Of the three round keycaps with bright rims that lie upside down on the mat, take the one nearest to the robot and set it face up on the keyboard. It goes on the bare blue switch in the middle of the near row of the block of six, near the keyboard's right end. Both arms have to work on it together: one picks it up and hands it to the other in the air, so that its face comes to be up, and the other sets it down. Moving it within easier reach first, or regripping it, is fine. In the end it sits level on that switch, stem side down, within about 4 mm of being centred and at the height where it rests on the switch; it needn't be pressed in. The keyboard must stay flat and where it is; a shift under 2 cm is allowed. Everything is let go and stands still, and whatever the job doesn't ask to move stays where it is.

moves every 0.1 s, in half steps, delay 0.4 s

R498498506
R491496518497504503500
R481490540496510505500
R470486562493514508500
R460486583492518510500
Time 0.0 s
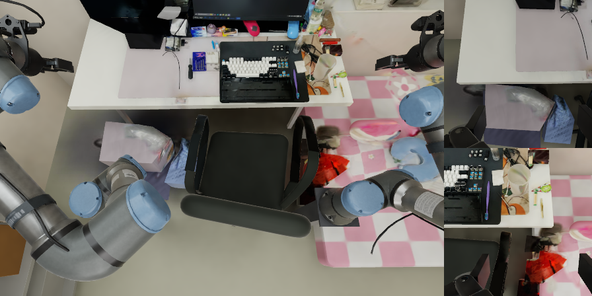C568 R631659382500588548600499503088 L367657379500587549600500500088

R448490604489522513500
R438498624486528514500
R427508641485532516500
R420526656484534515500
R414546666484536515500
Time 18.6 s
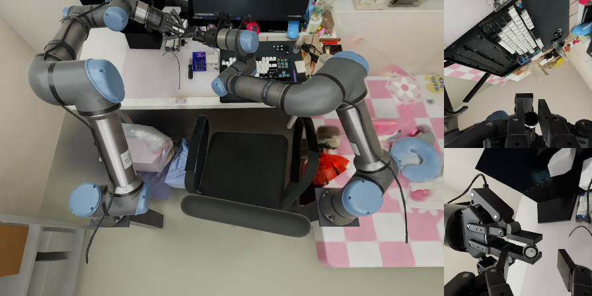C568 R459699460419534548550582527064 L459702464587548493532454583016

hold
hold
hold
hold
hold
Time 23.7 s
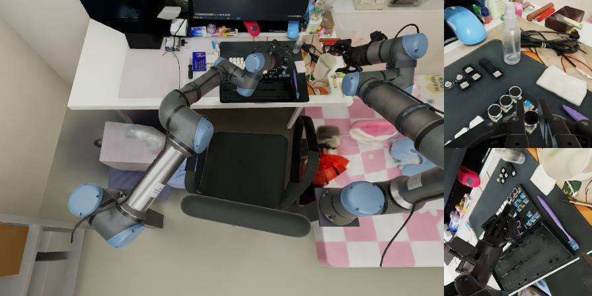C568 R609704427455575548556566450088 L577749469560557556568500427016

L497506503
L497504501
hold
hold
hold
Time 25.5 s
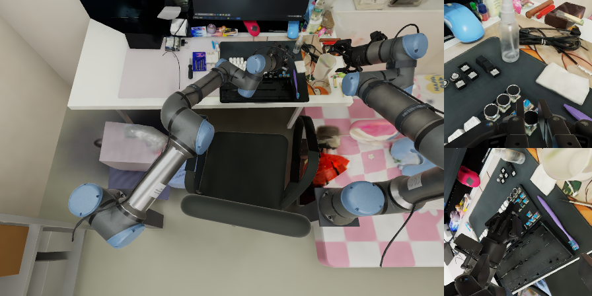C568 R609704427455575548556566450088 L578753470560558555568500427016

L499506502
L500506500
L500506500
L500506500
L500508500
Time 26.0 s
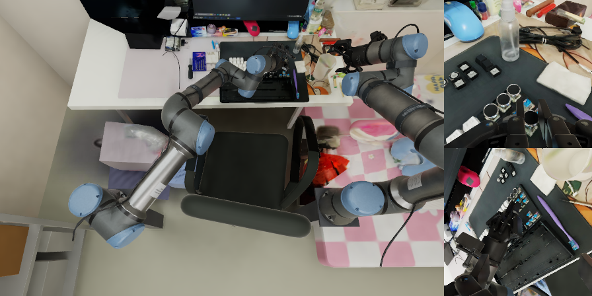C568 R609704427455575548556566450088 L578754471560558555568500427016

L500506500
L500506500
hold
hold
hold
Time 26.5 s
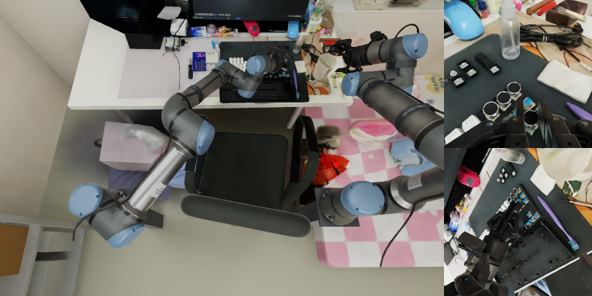C568 R609704427455575548556566450088 L578755471560558555568500427016

hold
L500500500500500500514
L500500500502500501514
L500500500502500501513
hold
L501490496
L500478496
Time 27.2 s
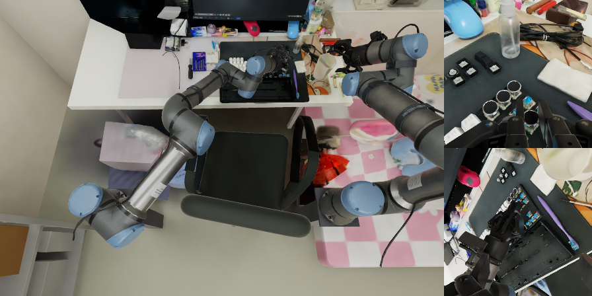C568 R609704427455575548556566450088 L578755471560558555568500427029

L499478497
L497470497501500498540
L494470493500500500540
L494470493500498500540
L491468495500498500540
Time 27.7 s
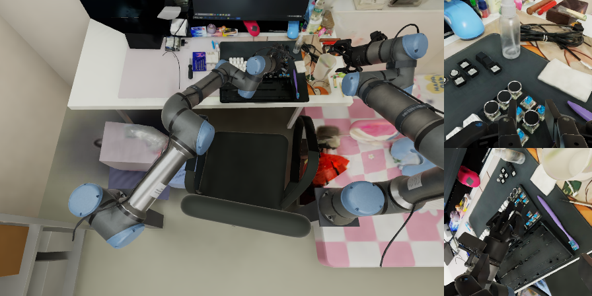C568 R609704427455575548556566450088 L578753471560558556568501427030

L490470492501500498531
L488462487501500498519
L487462489501500498506
L489470494
L496482499
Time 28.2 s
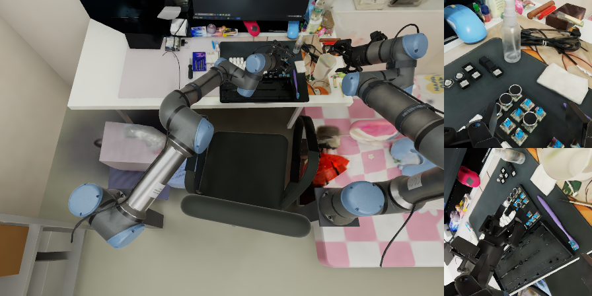C568 R609704427455575548556566450088 L576749469559558555568500427082

L499490502
L499492504
L499492504
L499492502
L499494502
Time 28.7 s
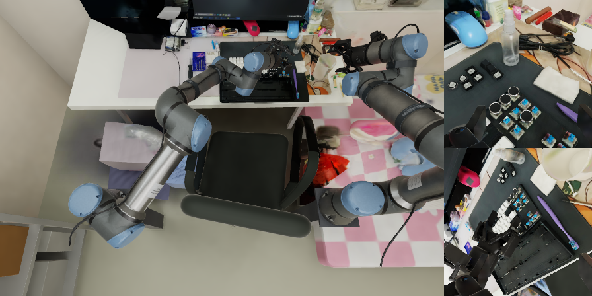C568 R609704427455575548556566450088 L575745467560558555568499427088

L500494500
hold
hold
hold
hold
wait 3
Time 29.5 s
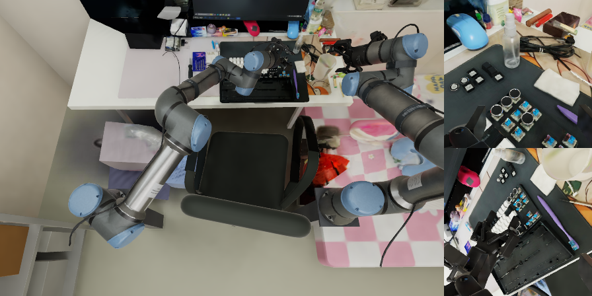C568 R609704427455575548556566450088 L575744467560558556568500427088

hold
hold
hold
hold
hold
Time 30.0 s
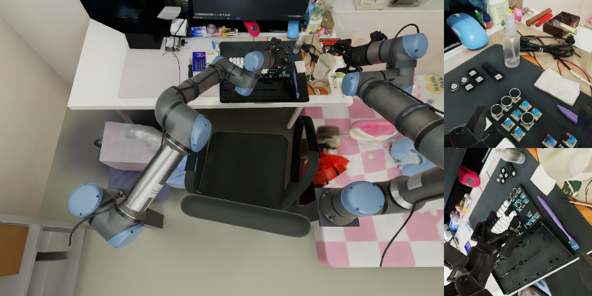C568 R609704427455575548556566450088 L575744467560558556568500427088

hold
hold
hold
hold
hold
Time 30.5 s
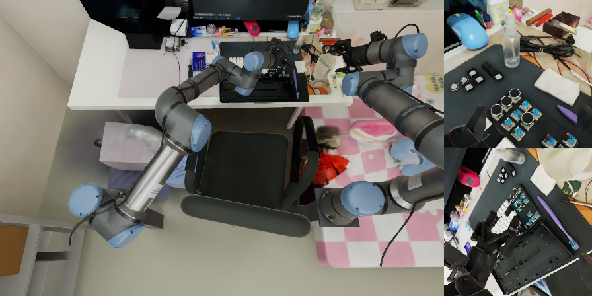C568 R609704427455575548556566450088 L575744467560558556568500427088

done
